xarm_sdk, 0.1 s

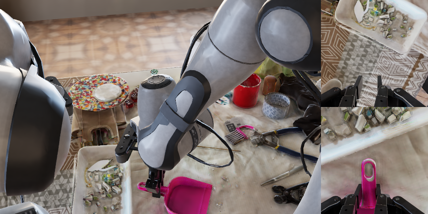R 343 -30 30, -2 0 -100, 90 -43 -2, 27. L 368 257 183, 0 0 -100, -93 -37 0, 30. Camera -349 82 887, 76 -13 -63, -17 -99 0
right.set_servo_cartesian([342.5, -30.2, 29.8, -178.8, 0.5, 64.8])
right.set_gripper_position(258)
left.set_servo_cartesian([368.0, 256.9, 182.7, 179.9, -0.2, -68.0])
left.set_gripper_position(285)

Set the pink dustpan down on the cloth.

right.set_servo_cartesian([349.7, -28.2, 29.8, -179.9, 0.5, 65.7])
right.set_gripper_position(0)
left.set_gripper_position(291)
